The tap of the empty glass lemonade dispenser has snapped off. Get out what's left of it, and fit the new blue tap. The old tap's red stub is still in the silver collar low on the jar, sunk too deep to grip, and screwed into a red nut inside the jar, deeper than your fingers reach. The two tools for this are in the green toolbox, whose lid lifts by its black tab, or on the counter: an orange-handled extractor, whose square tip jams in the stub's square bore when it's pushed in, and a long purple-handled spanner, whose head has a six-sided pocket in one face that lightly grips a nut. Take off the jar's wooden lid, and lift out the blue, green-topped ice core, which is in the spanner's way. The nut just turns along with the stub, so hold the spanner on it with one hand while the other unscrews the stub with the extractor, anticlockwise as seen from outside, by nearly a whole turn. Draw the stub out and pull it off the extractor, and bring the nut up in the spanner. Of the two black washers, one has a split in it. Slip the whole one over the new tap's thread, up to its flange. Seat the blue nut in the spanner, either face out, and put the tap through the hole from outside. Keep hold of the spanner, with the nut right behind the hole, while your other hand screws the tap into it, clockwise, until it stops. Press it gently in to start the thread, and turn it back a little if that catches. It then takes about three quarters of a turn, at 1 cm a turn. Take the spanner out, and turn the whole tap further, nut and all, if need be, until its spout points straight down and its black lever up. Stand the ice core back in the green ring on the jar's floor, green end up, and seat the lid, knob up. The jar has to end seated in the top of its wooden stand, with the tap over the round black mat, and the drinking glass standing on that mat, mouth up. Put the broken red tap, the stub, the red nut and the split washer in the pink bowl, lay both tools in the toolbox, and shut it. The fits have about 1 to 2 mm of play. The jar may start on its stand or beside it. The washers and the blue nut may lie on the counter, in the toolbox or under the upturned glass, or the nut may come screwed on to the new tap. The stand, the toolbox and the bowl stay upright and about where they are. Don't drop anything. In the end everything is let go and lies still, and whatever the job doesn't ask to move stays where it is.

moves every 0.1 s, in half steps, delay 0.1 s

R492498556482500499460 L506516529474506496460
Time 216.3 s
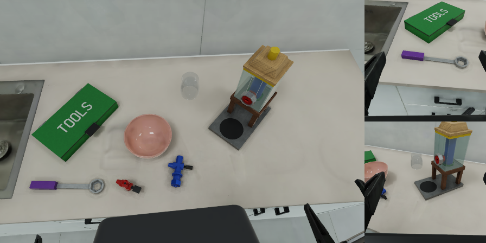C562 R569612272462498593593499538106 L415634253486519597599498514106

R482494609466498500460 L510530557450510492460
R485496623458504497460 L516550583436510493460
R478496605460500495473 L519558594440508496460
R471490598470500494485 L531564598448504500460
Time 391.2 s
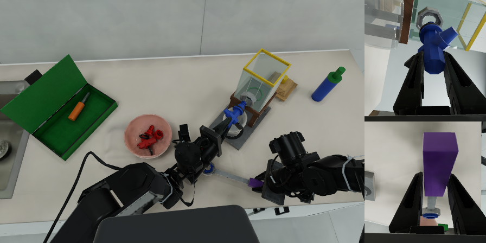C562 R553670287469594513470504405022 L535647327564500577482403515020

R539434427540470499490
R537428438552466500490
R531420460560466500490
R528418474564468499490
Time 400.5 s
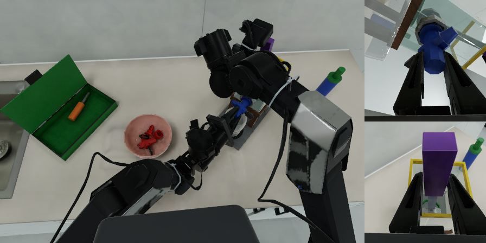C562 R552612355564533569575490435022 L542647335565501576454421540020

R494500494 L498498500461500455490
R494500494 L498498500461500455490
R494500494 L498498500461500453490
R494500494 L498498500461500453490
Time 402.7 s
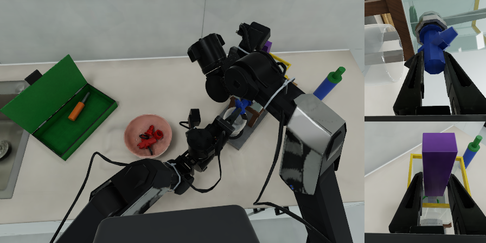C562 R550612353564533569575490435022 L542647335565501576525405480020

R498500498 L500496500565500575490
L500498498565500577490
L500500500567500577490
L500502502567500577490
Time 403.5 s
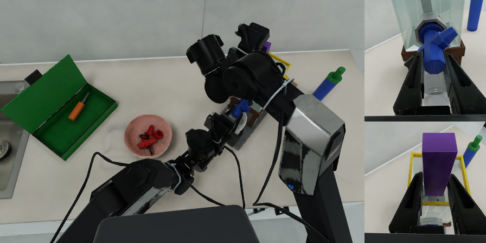C562 R550612352564533569575490435022 L541648336564501577573530439020

R498500500 L500502498564502579490
L500500498565502577490
R498500498 L500498498565502577490
L502496498566502579490
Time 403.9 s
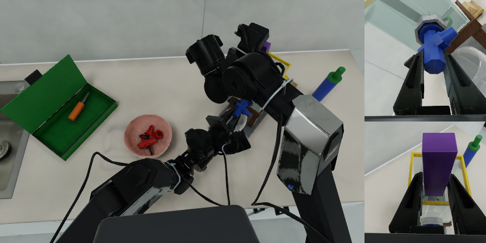C562 R550612352564533569575490435022 L541648336564501577543583464020

L502496498566502579490
L502498498564502579490
L500498498564502579490
L500498498564502579490
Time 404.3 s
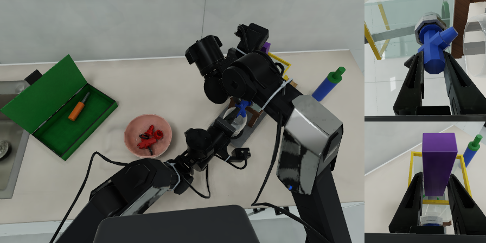C562 R549612352564533569575490435022 L541647336564501577485598512020

L502498498548500558490
L502500498530500534490
L500500500524500530490
L500500500524500530490
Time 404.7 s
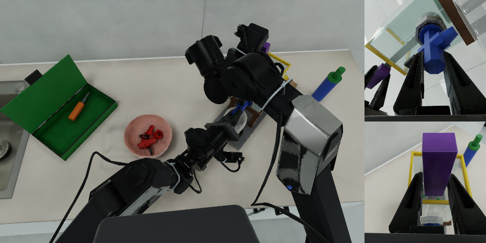C562 R549612352564533569575490435022 L541647336565500576451577541020

L500500498524500530490
L502500498524500530490
L502500498524500530490
L500500500500500500490
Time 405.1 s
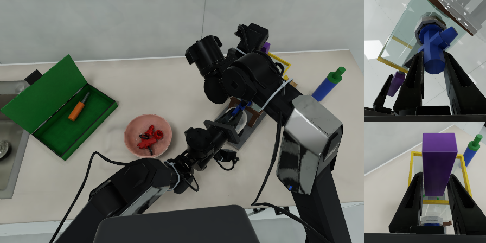C562 R549612352564533569575490435022 L541647336565500576435554554020

L500500500500500500490
L500500500506500506490
hold
hold
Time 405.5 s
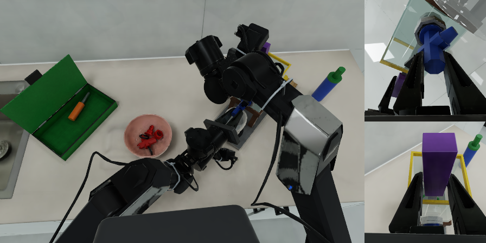C562 R549612352564533569575490435022 L541647336565500576436554554020

hold
L500500498494500494490
L500500500489500487490
R509500509 L500502500493500491490
R517500517
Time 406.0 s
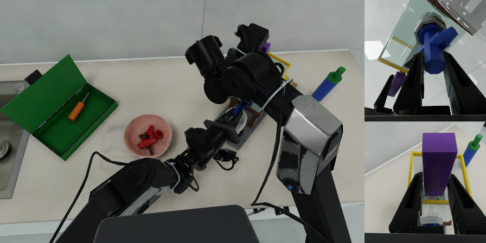C562 R549612352564533570576489436022 L541647336565500576438559552020

R523498520
R528498522
R527498520 L500500500489500487490
R525498520 L500502500478500474490
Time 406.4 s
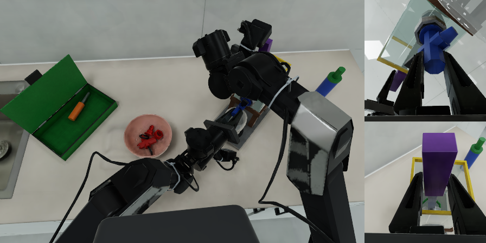C562 R552612356563533570576490436022 L541647336565500576439561551020

R519498513 L500504500485500485490
R512498507
R508498503
R506500500
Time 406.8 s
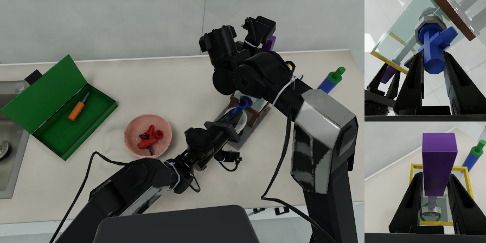C562 R554612357563533570576490436022 L541647336565501576445570546020

R506498500
R506498500
R506500500
R504500500
hold
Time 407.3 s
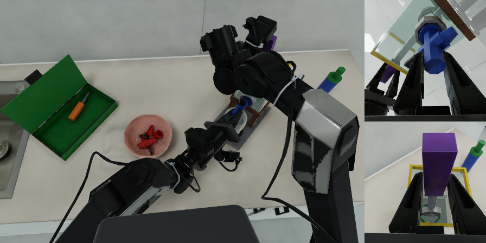C562 R554612358564533570576490435022 L541647336565501576445570546020

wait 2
R494488496500498498490 L500500500500500500521
R491474491502496498490 L500500500500500500521
R491456487506486500490 L500500500500500500517
R491444485508474501490
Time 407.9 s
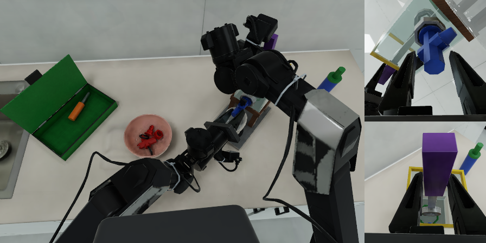C562 R554609357562532572578489438022 L541647336565501576445570546039

R503432482510460505490
R513426481510452505490
R521420481510446507490
R525420484506444506490
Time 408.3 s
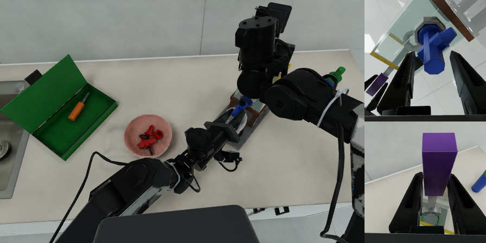C562 R552598356536530588593492464022 L541647336565501576445570546039

R525416488506446506490
R527414492506446506490
R520416495503458510490
R514416495501470512490
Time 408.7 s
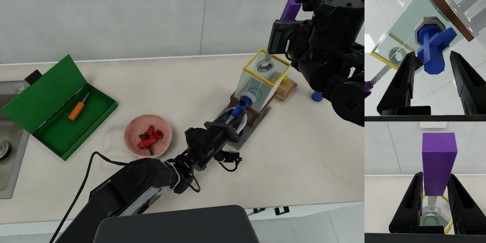C562 R555584354496530595600497505022 L541647336565501576445570546039

R480446497496482524490
R456476499489494535490
R424534497477500542490
R402568493470500548490
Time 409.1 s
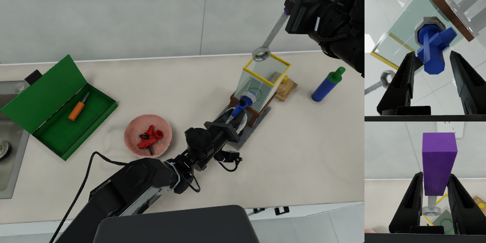C562 R549575352480532593596524512022 L541647336565501576445570546039

R397584489468502548490 L485496487498500498500
R399588489469506546490 L470492474496498496500
R401590487469508544490 L446482474487496487500
R401592487469508540490 L431470481478496478500
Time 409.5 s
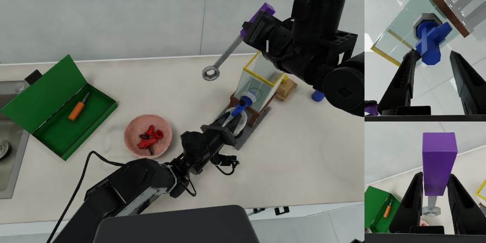C562 R531591350472543586582557498022 L536647332564502577448575542039

R405596487469512538490 L408460493466494467500
R403596487469514536490 L389454506457490461500
R405600485469514534490 L381456511451488458500
R407600485470514532490 L381460511449490456500
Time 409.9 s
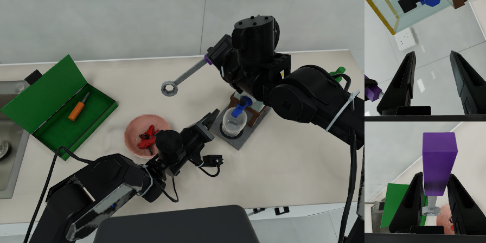C562 R514608348468552580561575475022 L517639332562508578471595513039

R411602486472518530490 L381474511447490456500
R411600488474520528490 L379482511447488458500
R415600488476518526490 L379492511449488458500
R421600488476518524490 L379496511449488456500
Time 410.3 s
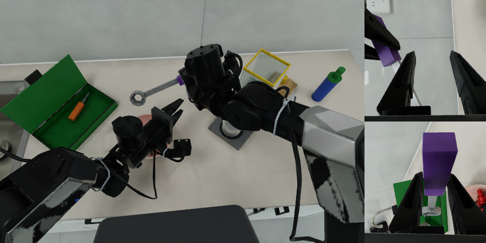C562 R500625346468558575541580455022 L498635333561517577500598479039

R450562492487510513490 L381506511447490456500
R476524496 L383510510447490456500
R494494502 L425508509470492476500
R496490500 L468504504492494495500
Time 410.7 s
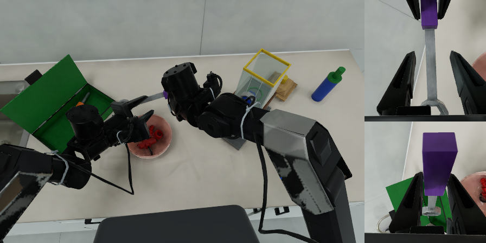C562 R492637345468562571531578446022 L477636335563524574530580448039

R496494500
R496494500
R496496500
R496498498
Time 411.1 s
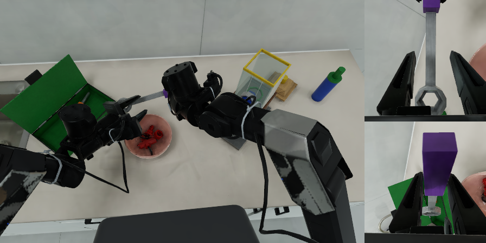C562 R492636345468562572531579446022 L474637336562526574532578446039

hold
hold
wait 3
L511502517502502502500
L524506532
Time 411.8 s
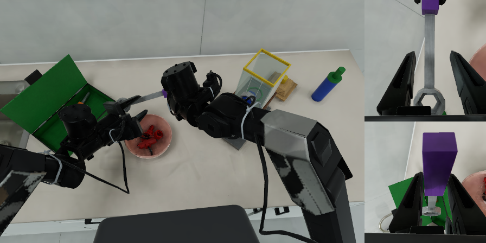C562 R492635345467561572531579447022 L475636336562525574531579447039

L533510542502502502500
L535518541500504502500
L528516532
L520512524
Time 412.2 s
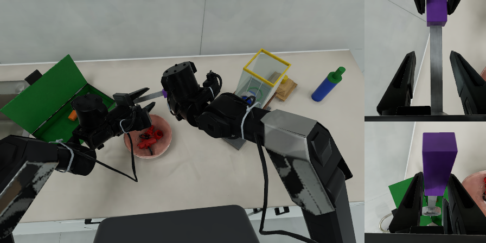C562 R492635345467561572531579447022 L481638343563524573530580447039

L513510513
L507508509
L504508504500500502461
L502506502500500502461
